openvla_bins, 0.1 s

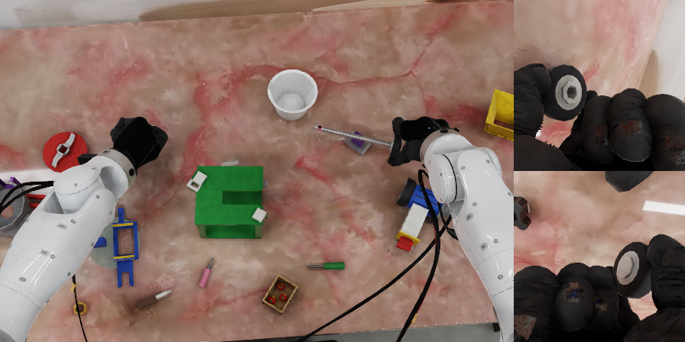R 285 -41 1243, -48 34 81, -29 81 -51, 50, tips 0 -116 203, 0 -180 202, 8 -122 129, 21 -120 123, 32 -118 111. L -244 -61 1258, -21 5 98, 54 -82 16, 50, tips -18 113 192, -16 177 195, -1 122 125, 9 123 120, 18 125 100. Camera 1214, 0 -35 -94

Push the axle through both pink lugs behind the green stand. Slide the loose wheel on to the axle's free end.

117 136 127 130 121 117 99 128 128 128 128 128 128 128 128 128 128 128 128 128 128 128 135 133 129 118 143 113 100 128 128 128 128 128 128 128 128 128 128 128 128 128 128 128
